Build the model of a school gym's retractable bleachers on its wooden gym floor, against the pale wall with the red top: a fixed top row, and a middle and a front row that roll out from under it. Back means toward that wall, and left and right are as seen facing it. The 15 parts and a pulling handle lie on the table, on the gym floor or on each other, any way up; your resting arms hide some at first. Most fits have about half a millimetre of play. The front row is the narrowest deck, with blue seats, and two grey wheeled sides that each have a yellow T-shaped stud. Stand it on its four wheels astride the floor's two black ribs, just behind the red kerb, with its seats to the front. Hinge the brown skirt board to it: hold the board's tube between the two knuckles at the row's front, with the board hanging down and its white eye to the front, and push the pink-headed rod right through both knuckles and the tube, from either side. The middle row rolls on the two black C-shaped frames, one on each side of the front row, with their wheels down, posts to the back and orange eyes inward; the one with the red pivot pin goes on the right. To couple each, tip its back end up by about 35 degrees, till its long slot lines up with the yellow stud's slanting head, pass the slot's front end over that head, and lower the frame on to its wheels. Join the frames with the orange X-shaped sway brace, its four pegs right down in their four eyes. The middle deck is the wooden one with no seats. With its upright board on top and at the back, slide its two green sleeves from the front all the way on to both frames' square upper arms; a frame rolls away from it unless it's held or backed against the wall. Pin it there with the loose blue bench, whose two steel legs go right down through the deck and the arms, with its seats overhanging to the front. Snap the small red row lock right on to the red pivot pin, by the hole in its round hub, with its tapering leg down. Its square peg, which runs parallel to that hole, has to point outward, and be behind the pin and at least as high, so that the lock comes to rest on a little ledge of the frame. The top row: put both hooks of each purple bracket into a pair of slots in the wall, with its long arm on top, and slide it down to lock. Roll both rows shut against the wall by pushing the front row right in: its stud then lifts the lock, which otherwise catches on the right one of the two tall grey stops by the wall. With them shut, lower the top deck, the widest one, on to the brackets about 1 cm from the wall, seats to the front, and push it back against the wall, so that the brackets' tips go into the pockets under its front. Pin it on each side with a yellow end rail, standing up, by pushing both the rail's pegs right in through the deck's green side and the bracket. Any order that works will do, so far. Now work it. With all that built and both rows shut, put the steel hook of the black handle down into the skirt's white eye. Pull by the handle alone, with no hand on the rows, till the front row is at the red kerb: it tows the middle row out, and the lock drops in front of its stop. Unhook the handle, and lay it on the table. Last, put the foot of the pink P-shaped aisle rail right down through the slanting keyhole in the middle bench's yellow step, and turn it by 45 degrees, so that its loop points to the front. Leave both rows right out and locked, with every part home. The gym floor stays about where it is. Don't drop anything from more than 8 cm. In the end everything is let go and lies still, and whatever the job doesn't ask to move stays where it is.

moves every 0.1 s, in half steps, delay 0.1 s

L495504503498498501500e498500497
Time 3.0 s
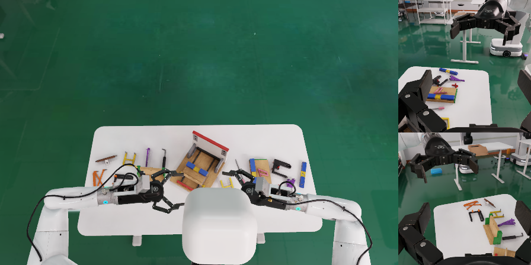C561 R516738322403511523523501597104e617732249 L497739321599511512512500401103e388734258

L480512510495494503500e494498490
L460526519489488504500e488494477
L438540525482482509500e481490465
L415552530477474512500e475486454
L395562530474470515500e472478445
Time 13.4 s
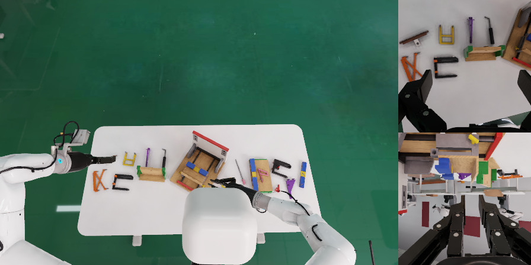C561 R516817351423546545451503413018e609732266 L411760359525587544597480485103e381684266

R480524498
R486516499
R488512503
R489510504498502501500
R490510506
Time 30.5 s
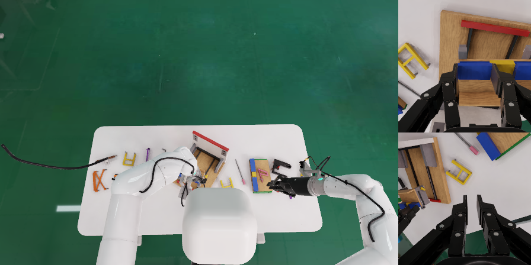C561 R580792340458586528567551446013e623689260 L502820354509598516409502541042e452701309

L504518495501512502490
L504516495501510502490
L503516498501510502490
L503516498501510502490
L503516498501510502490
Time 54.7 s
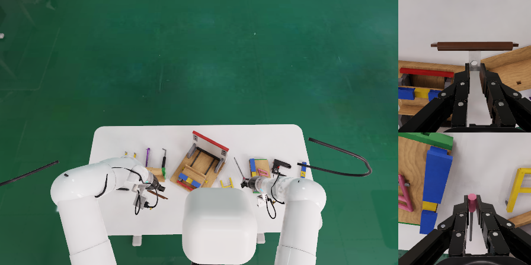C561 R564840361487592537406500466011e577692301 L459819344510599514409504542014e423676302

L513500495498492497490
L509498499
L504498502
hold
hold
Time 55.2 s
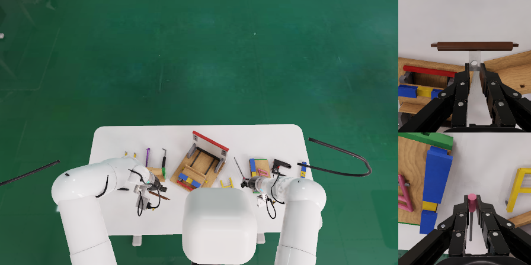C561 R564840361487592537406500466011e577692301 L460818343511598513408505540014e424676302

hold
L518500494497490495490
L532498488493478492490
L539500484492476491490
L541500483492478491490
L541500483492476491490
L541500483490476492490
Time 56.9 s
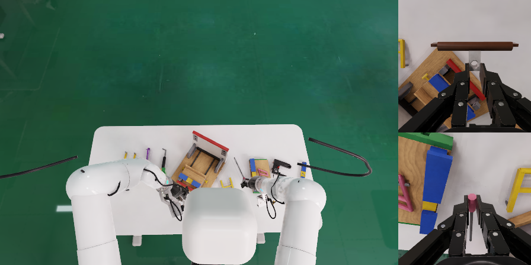C561 R564840361487592537406500466011e577692301 L491818331528596502409527468014e432678305

L539504484490476494490
L541504483489478493490
L540504485489478493490
L540504485490476494490
L541504487490476494490
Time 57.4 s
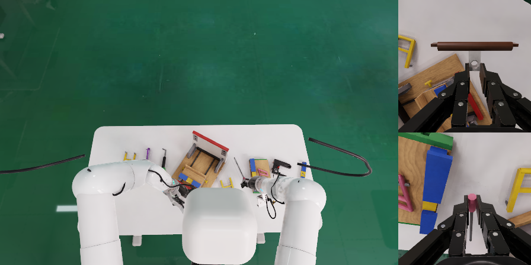C561 R564840361487592537406500466011e577692301 L500819327533594499420528447014e435680306

L539504484487478494490e510516506
L540506485487478494490
L540506485488478496490
L542506484488476496490
L541506487488476496490
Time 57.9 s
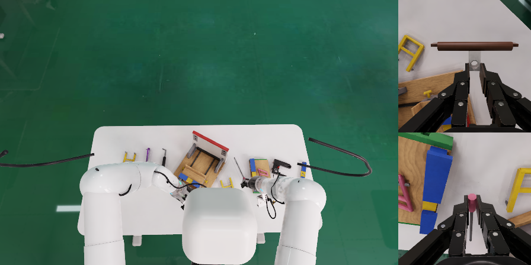C561 R564840361487592537406500466011e577692301 L511820324538592496437523426014e439683307

L540508485488478496490
L541508487488478496490
L541508487487478494490
L544508488487478494490e511520503
L544508488488476496490
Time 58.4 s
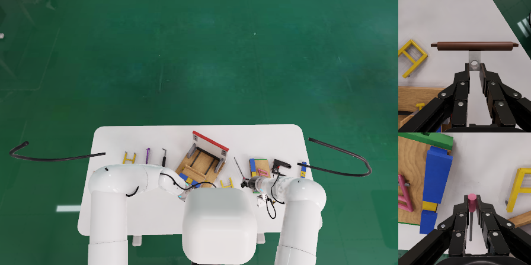C561 R564840361487592537406500466011e577692301 L521821321543590494453517413014e443686308

L544508488488478496490
L545510485488478496490
L546510487487476494490
L546510484485478495490
L546512484485478495490
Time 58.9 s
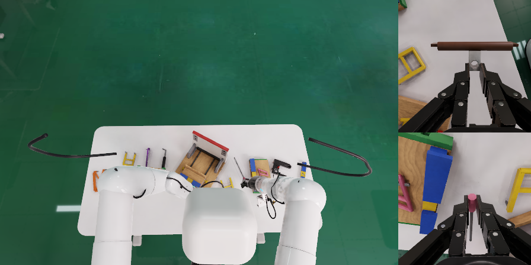C561 R564840361487592537406500466011e577692301 L533823318549587494476507403014e449690309

L551512484488478496490
L551512484485478495490
L554516482485480495490e523532500
L555520483487478494490
L560526480490482494490
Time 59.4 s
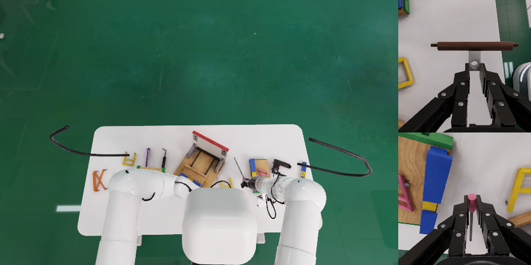C561 R564840361487592537406500466011e577692301 L545826315554584495496496400014e454697309

L562532484491482493490
L560542487498490492490
L549546489503496493490
L532534490
L520530490503502498490
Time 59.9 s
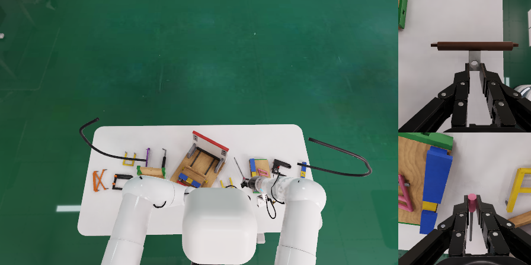C561 R564840361487592537406500466011e577692301 L558835313559581498504494400014e461707307

L516532500506502499490
L515530498506502499490
L513524495
L510520497504502500490
L505512497
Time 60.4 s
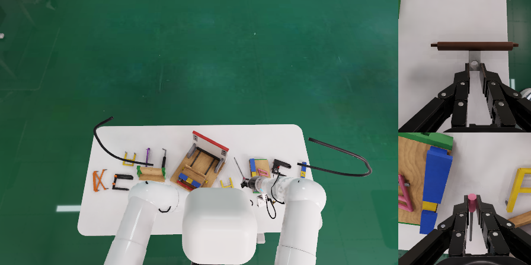C561 R564840361487592537406500466011e577692301 L561841314559580501503499400014e463714306

L504512495
L503514498
L503516498502498499490
L504516495
L503514493
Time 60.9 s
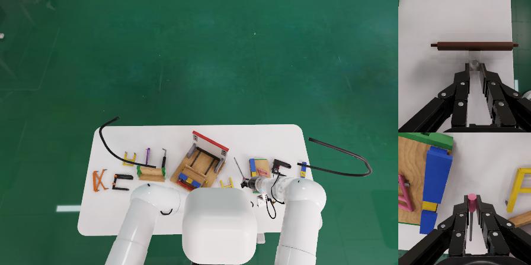C561 R564840361487592537406500466011e577692301 L562844314560580502504500400014e464717305

L502506496
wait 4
L499504498
L499508498
L497510499
L498508501
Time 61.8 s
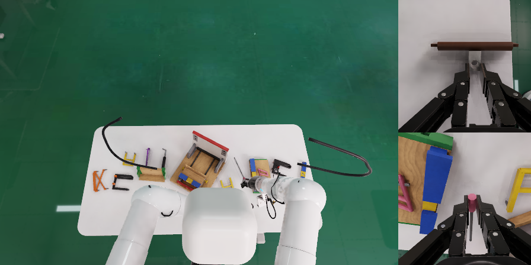C561 R564840361487592537406500466011e577692301 L562846313560580503504500400014e465719304

L497508499
L497508499
L497506499
L498504501
hold
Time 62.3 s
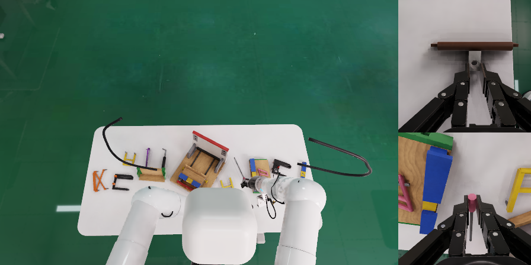C561 R564840361487592537406500466011e577692301 L562847313560580502504500400014e464720304

hold
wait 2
L498500501500500500515
L498498501500500500515
L498498501500500500512
hold
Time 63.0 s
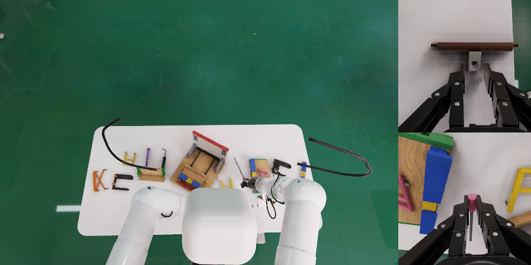C561 R564840361487592537406500466011e577692301 L562847313560580502504500400027e464720304

L494490501
L488484500
L480474505
L474468506
L476462507501498495500
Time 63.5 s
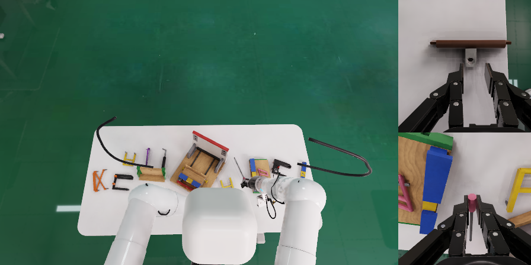C561 R564840361487592537406500466011e577692301 L559842312560580502503500400028e460717305

L479458508502498487500
L484476508499498491500
L486498508
hold
hold
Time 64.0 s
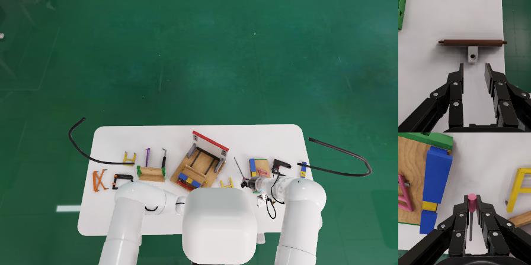C561 R564840361487592537406500466011e577692301 L556837313564577502504500400028e453716306

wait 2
L515520502503500501500
L531540505507498500500
L536538495
L531530486
L522520494
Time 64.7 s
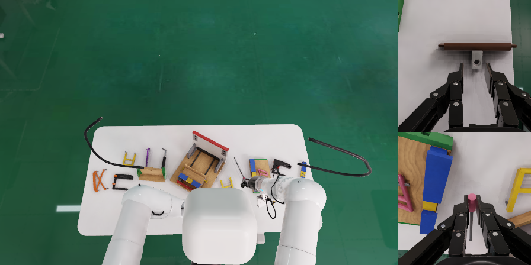C561 R564840361487592537406500466011e577692301 L561844314564577506505503400028e458721304

L518514494
L513510495
L511510496
L510508497
L507504496
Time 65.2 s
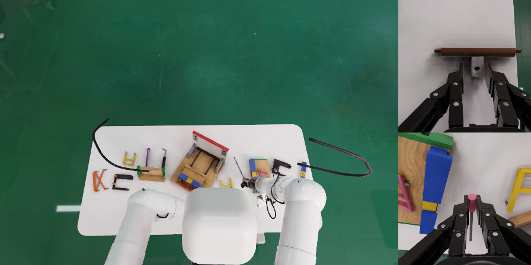C561 R564840361487592537406500466011e577692301 L564847314564577505505503400028e460725303

L504500495500502500472
L502500496500502500472
L502498499500500500483
L503498501500500500486
L502498499500500500486
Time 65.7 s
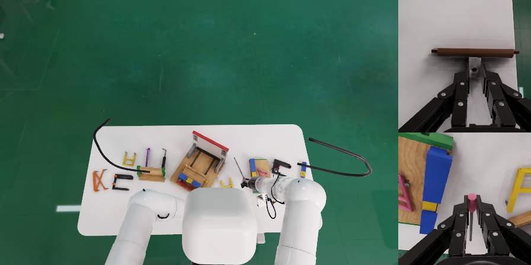C561 R564840361487592537406500466011e577692301 L564847313564577505504503400015e461724303

L501500502500500500486
L501488502
L500478500
L501462502
L500450504
L500466507
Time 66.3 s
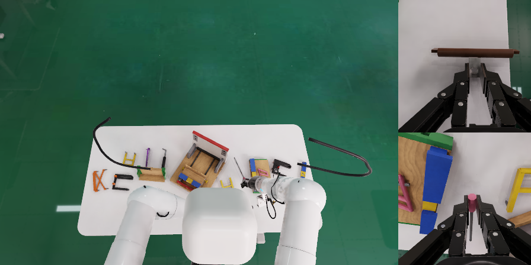C561 R564840361487592537406500466011e577692301 L564841312564577504504502400015e461720304

L501486509
hold
hold
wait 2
L491488501
L484474500
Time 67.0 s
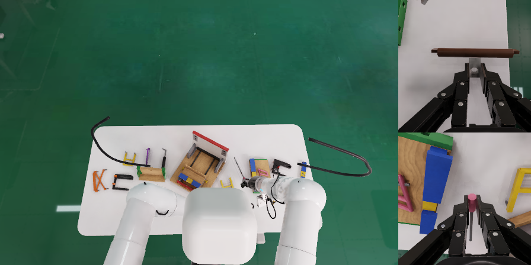C561 R564840361487592537406500466011e577692301 L564838313564577504504503400015e460714306

L467460511500496500490
L454452516499494503490
R500486496 L441456519492494507490
R501470490 L439460522487494510490
R500452481498498501490 L434468523486490511490
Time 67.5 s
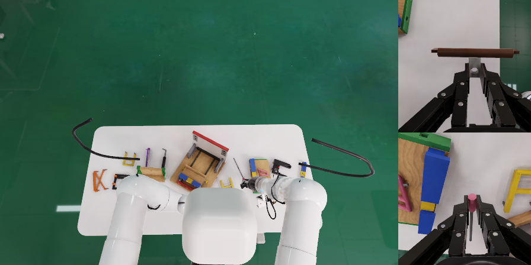C561 R563837359486592536406500465011e577689300 L553829313561580501507496400015e455702309

R500440472497496502490 L433472524487488513490
R487442463494486506490 L432478522488486514490
R478448459492480510490e460452503 L434480523489484516490
R473460451491474508490e469468502 L433482521490482518490
R465466449493472509490 L436484522490482518490
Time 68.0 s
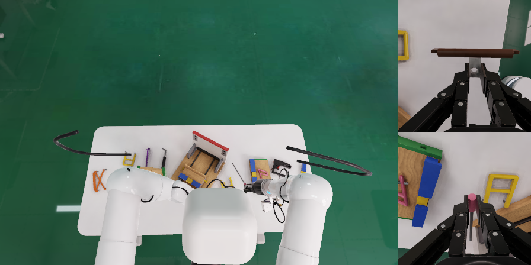C561 R560826347478594527412492453011e576678299 L535824318549587499523485404015e454688308

R467476445494472510490 L436486522492482519490
R474482441494472510490e511496496 L435488525494480517490
R471490440496470509490e512502497 L436490522494480517490
R467498441498468508490 L434494523495478519490
R462510444501466509490 L436494526497476518490
